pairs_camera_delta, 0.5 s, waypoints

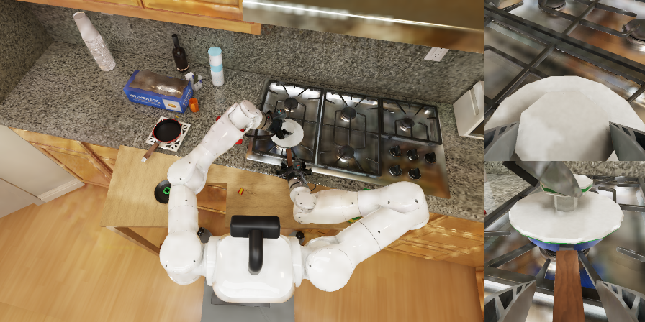R 211 -3 1191, -4 -61 79, 100 -4 2, 50. L 205 -148 1225, 71 9 70, 32 84 -44, 64. Camera 1102, -1 -47 -88

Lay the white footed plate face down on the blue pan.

R: position x=+0 y=+0 z=+0 grip=+1 | L: position x=+0 y=+3 z=+6 rotation rx=-0.2 ry=+0.0 rz=+0.0 grip=-40
